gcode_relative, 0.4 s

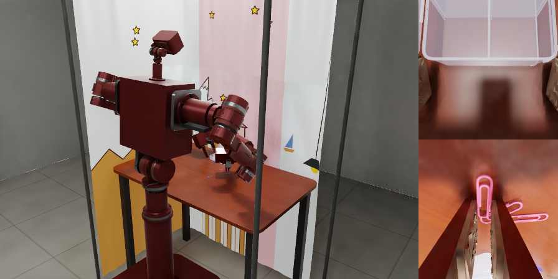R 466 -30 16, 32 30 -90, -68 73 0, 6. L 559 160 21, -2 -53 -85, -100 9 -3, 64. Camera -1024 -1142 861, 72 60 -34, 64 -77 0

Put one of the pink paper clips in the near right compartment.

T1 G91 G1 X2.3 Y1.3 Z5.9 A0.0 B0.0 C0.0 S3.5
T2 G91 G1 X0.0 Y0.0 Z0.0 A0.0 B0.0 C0.0 S51.2
